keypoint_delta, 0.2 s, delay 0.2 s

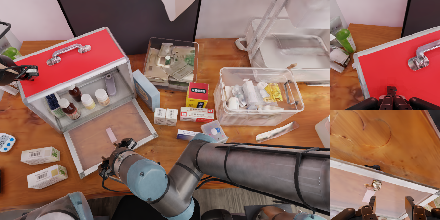R -169 667 169, -48 79 39, -62 1 -79, 52. L -395 492 352, -8 87 48, 99 1 16, 0. Camera 753, 2 89 45, 100 -2 0

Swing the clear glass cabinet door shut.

R528515447493495499497493508 L500502499495501498504502499
